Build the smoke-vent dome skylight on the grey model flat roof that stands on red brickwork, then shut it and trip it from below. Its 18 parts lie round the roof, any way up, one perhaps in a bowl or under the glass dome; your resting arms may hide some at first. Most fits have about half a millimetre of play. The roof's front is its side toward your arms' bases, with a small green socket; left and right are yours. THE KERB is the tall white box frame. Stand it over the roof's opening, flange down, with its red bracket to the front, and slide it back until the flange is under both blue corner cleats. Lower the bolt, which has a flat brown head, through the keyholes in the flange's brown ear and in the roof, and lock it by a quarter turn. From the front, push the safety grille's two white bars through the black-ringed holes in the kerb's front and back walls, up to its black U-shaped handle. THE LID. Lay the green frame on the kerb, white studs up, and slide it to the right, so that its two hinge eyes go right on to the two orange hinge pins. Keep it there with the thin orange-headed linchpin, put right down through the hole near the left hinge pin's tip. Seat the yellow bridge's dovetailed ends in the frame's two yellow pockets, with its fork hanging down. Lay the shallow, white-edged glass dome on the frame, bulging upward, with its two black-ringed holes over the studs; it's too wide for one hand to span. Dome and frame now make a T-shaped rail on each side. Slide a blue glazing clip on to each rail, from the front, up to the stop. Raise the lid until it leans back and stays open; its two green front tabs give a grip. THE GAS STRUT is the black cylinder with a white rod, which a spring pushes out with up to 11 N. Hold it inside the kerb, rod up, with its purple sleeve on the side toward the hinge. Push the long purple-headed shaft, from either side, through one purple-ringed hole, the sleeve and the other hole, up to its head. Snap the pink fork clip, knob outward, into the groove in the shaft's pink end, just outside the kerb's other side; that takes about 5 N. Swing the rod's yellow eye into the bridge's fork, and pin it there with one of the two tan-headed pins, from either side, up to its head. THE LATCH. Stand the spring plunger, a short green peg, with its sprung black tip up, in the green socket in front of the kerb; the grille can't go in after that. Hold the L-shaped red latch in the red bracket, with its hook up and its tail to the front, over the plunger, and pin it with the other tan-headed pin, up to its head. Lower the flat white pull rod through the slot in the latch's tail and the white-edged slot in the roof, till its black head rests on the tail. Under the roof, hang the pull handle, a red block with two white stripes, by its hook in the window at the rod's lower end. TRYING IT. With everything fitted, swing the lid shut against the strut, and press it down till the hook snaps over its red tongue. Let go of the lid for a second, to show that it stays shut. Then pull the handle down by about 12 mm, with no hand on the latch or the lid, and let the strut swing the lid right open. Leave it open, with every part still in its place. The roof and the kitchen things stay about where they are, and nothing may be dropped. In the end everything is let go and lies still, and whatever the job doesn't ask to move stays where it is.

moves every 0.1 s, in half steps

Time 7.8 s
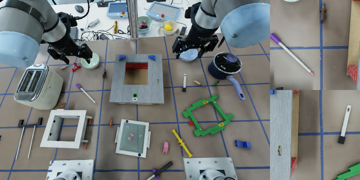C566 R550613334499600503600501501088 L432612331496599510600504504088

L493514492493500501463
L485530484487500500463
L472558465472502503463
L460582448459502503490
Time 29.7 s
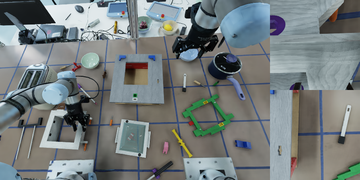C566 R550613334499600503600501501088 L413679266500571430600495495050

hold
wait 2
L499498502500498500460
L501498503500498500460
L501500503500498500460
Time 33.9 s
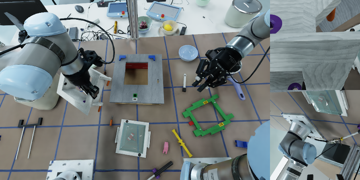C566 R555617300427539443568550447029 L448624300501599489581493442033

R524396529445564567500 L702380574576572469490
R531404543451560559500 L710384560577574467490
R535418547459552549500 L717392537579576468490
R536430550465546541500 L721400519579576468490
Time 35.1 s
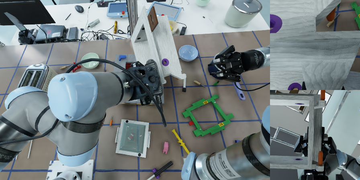C566 R562598309404491474520545413029 L510602301549574547524540412033

L532524478513512495490
L519518487508508497490
L510512493505504498490
L506506496
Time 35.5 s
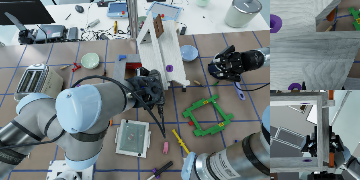C566 R563598310404490474519544412029 L514605299553570549520545413033

L504504497
L503502499
hold
hold
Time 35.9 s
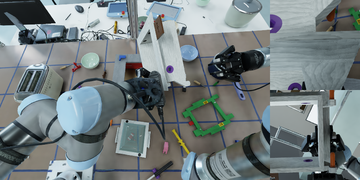C566 R563598310404490474519544412029 L514605299553569549520546413033

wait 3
R482502496
R465506495
R436510490
R413514488
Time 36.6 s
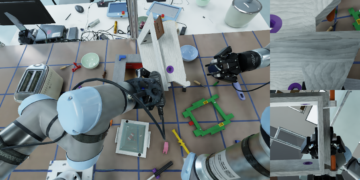C566 R559599309404490474519544412029 L514605299553569549520546413033

R396516487502498501500
R386518484
R382520483
R380520479
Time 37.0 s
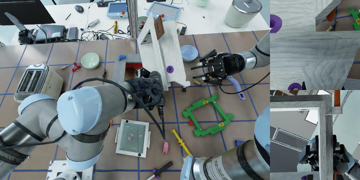C566 R546601308404490473520545413029 L514605299553569549520546413033

R382518478
R387518478501500503500
R396512478
R402506479
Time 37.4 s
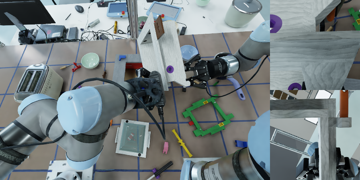C566 R533604305404490473520545413029 L514605299553569549520546413033

R417500479
R431496481
R451496486
R469496490
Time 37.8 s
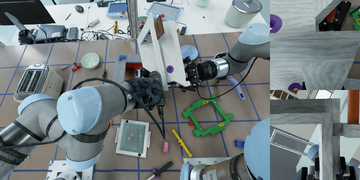C566 R524604303404489473519545413029 L514605299553569549520546413033

R483498494
R490498498
R496498498
hold
